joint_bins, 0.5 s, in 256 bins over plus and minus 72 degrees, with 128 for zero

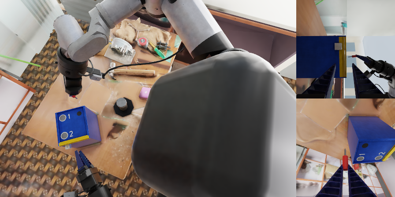R joints -97 -65 88 -93 80 -49 -75, 500 -120 249, 26 29 -92, -58 81 9, 12. L joints -8 51 -46 -101 45 -26 10, 401 91 180, 78 -62 0, 0 0 100, 40. Camera 131 17 889, 9 -31 -95, -96 -29 0

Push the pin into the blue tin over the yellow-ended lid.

129 137 121 126 133 127 125 0 128 128 128 128 128 128 128 99
